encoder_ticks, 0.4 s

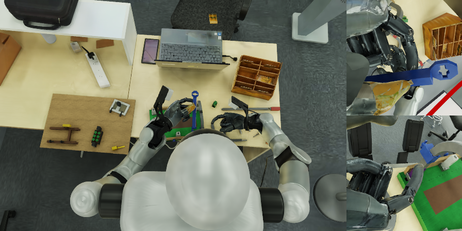R joints -47 -27 58 -47 -49 52 8, 345 -147 133, -56 82 6, 67 50 -55, 55, tips 24 100 131, 18 160 138, 2 107 74, -19 110 78, -39 109 74. L joints -22 -3 -37 -104 31 19 31, 379 -26 327, 5 -96 27, -74 15 66, 13, tips 56 -118 110, 55 -138 127, 28 -105 67, 7 -114 72, -12 -119 68. Camera -21 46 1323, 33 1 -94, 3 -100 0
1509,1740,2703,1508,1491,2642,2143,55,24,100,131,18,160,138,2,107,74,-19,110,78,-39,109,74,1798,2018,1624,860,2395,2262,2406,13,56,-118,110,55,-138,127,28,-105,67,7,-114,72,-12,-119,68

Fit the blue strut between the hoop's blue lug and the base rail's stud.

1509,1740,2703,1508,1491,2642,2143,60,25,101,130,18,159,138,2,107,74,-19,110,78,-39,109,74,1820,2012,1569,896,2134,2155,2426,0,56,-117,111,55,-138,127,28,-105,67,7,-114,72,-12,-119,68
